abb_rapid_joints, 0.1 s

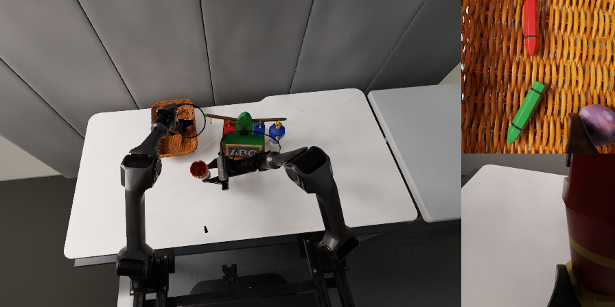R joints 30 129 -64 -71 -56 21, 303 93 101, 1 95 -33, 99 3 11, 43. L joints -10 138 -113 6 42 -24, 558 202 37, 39 -3 -92, 16 -98 10, 25. Camera -80 21 982, 47 -3 -88, -9 -100 -1
T_ROB_R: MoveAbsJ [30.2,129.0,-63.5,-71.3,-55.9,21.1], vmax, fine, tool0;
T_ROB_R: g_MoveTo 43.0;
T_ROB_L: MoveAbsJ [-9.9,138.2,-112.6,6.2,41.6,-24.3], vmax, fine, tool0;
T_ROB_L: g_MoveTo 24.7;

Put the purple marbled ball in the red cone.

T_ROB_R: g_MoveTo 29.9;
T_ROB_L: MoveAbsJ [-9.7,138.5,-112.9,6.1,41.6,-24.0], vmax, fine, tool0;
T_ROB_L: g_MoveTo 12.8;
